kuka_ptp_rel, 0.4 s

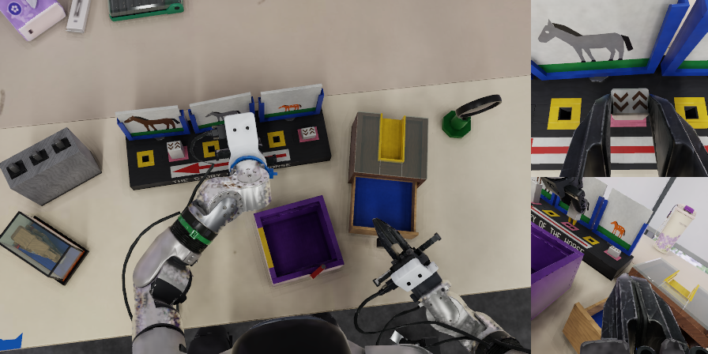R joints 28 -73 19 -12 15 -46 -19, 217 -184 106, 87 49 -3, 45 -79 42, 0. L joints -59 16 -39 13 -84 36 70, 402 21 74, 75 3 -66, 5 -100 1, 25. Camera 70 17 958, 28 -3 -96, -11 -99 0

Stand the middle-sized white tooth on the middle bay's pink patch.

R: PTP_REL {A1 7.53, A2 2.13, A3 0.98, A4 -5.29, A5 6.14, A6 1.87, A7 -5.77}
L: GRIP(0.0)
